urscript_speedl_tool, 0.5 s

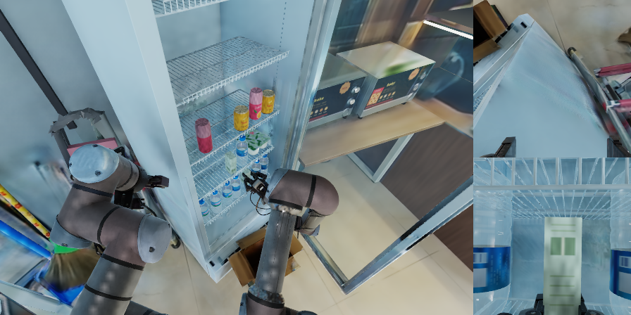R 47 937 765, -61 0 79, -79 0 -61, 31. L -284 594 439, -2 88 48, -100 -2 0, 87. Camera 1666, 0 73 68, 100 1 0

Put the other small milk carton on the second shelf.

speedl(in_tool([-0.060, 0.049, -0.156, 0.02, 0.00, 0.00]), a=5) # right
rq_move(254) # right
speedl(in_tool([0.000, 0.000, 0.000, 0.00, 0.00, 0.00]), a=5) # left
rq_move(1) # left
